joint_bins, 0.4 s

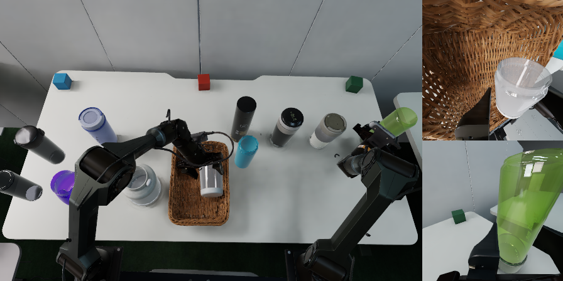R joints -27 134 -60 23 -67 -8, 433 -636 111, 64 -76 -11, -76 -65 0, 71. L joints -31 126 -81 -40 56 -5, 279 -6 70, -29 -46 -84, 2 -88 48, 91. Camera 5 1 923, 42 -2 -91, 1 -100 2

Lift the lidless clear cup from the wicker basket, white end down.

128 128 128 128 128 128 79 128 127 129 128 127 128 128
